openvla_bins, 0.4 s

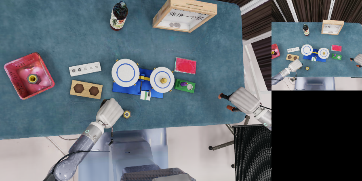R 417 56 874, -41 23 88, -69 -71 -14, 50, tips -15 89 130, -26 137 140, -29 76 89, -43 78 74, -58 79 61. L -117 94 808, -17 15 97, 76 -61 23, 18, tips 4 97 116, 25 115 141, 23 80 76, 40 82 68, 57 81 60. Camera 894, 25 -5 -97

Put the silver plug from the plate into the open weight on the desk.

128 128 128 128 128 128 130 128 128 128 128 128 128 128 128 128 128 128 128 128 128 128 126 130 131 128 128 128 0 128 128 128 128 128 128 128 128 128 128 128 128 128 128 128
